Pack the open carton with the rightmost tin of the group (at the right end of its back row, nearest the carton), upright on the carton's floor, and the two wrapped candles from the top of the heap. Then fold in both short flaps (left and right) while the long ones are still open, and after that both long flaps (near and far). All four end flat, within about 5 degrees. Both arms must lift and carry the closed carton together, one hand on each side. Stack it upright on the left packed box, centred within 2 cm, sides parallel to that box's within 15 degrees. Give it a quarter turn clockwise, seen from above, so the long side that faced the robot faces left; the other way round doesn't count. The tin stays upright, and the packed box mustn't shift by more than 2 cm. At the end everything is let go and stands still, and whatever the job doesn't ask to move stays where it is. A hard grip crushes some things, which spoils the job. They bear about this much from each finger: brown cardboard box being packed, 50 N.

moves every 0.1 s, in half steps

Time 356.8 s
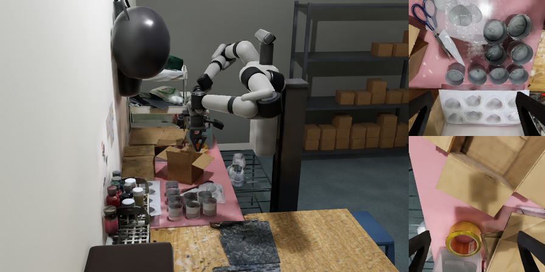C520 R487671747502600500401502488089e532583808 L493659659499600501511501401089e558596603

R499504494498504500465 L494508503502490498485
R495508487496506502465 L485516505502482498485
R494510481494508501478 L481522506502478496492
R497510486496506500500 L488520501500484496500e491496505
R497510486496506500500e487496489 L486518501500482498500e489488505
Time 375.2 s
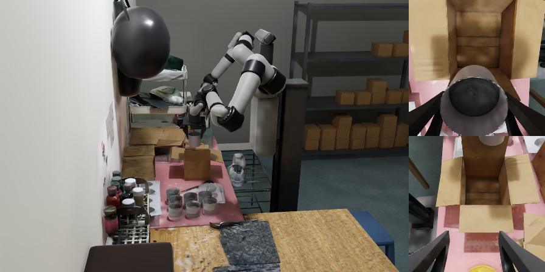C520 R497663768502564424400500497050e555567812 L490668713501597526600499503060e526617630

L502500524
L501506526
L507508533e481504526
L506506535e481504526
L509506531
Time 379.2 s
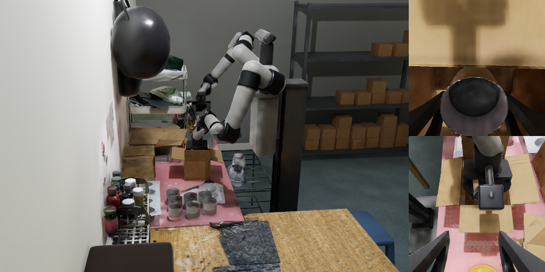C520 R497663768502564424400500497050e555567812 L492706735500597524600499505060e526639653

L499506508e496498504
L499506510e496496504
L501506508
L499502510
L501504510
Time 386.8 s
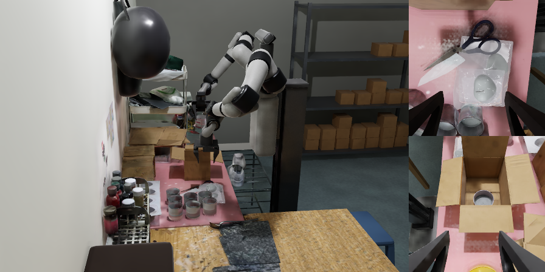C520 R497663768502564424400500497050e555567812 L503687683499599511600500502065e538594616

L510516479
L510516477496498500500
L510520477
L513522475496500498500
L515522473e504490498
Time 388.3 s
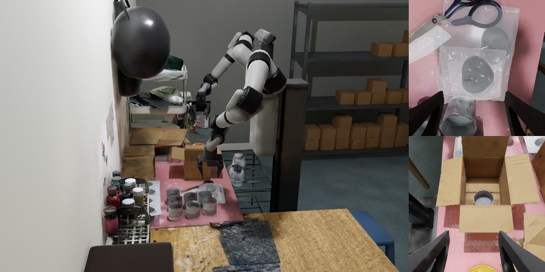C520 R497663768502564424400500497050e555567812 L508700671499600506600500504065e542595614

L506514499
L506512497
L504512498
L504512500
L504512500
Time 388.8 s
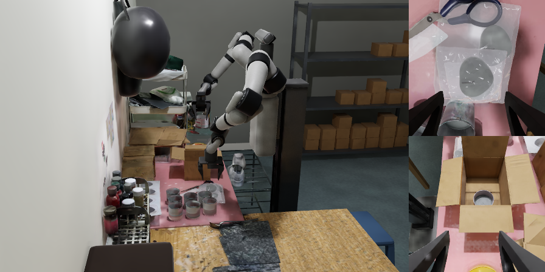C520 R497663768502564424400500497050e555567812 L508702670500600505600500504065e541597615

L504510498
L502510498
L502512498
L504512500
L504510500
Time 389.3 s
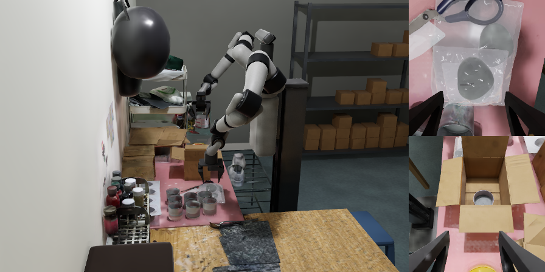C520 R497663768502564424400500497050e555567812 L509705670500600505600500504065e541598615

L502510500
L502512498
L502508500
hold
hold
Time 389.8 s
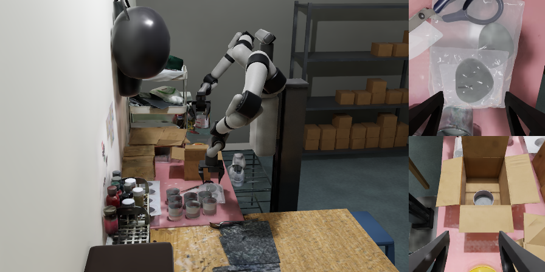C520 R497663768502564424400500497050e555567812 L509706669500600505600499504065e541599615

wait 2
L500506500498502500500
L500510502
L504512502500504500500
L506512501
L504510498
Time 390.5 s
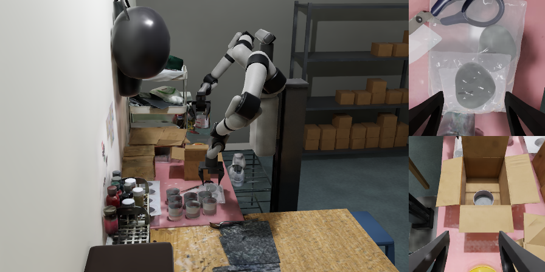C520 R497663768502564424400500497050e555567812 L509708670500600505600500502065e540601615

L502510500
L502510502500502500500
L500510502
L502508502500504500500
L502510502
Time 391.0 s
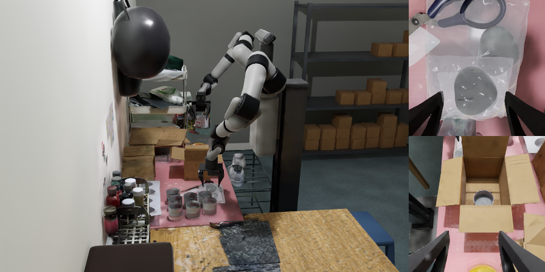C520 R497663768502564424400500497050e555567812 L509711670499600505600501500065e540602616

L504510502
L502510502498502498500
L502508502
L502506500
L504504498
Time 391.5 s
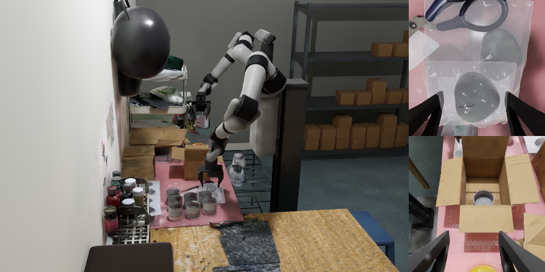C520 R497663768502564424400500497050e555567812 L508712671499600505600501499065e539603617

L504502498
L504500498
L504500498
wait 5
L500500498500502500495
L500500498500502500495
L500500498500500500492
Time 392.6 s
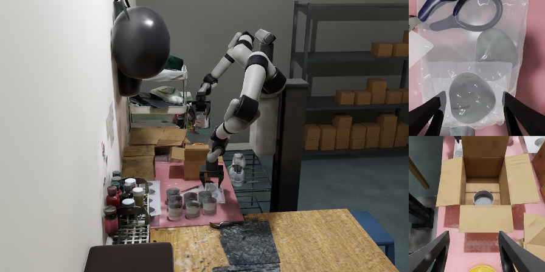C520 R497663768502564424400500497050e555567812 L509713671500600504600500498059e539604617

L498500500500500500492
L498500500500500500492
L498500500500500500492
L498500500500500500492
L498500500500500500492
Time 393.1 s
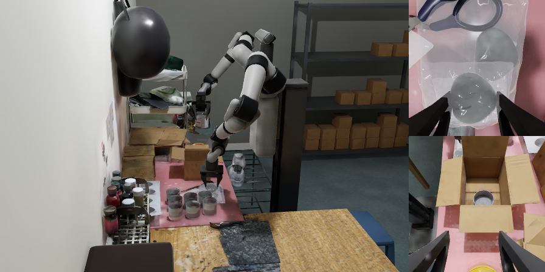C520 R497663768502564424400500497050e555567812 L509713671500600504600500498046e539604617

L500500500500500500492
L500500500500500500495
L500500500500500500495
L500474500500500500506
L498450500
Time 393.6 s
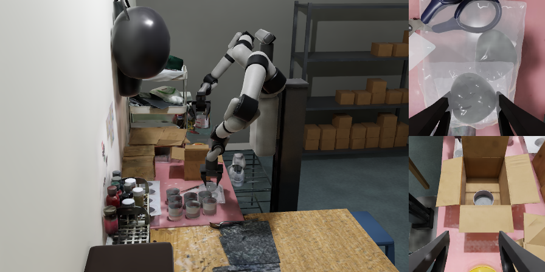C520 R497663768502564424400500497050e555567812 L509710672500600505600500497046e539602617

L496416504
L496402496500498502500
L484402516504496502500
L468412533506494501500
L458422554512494501500
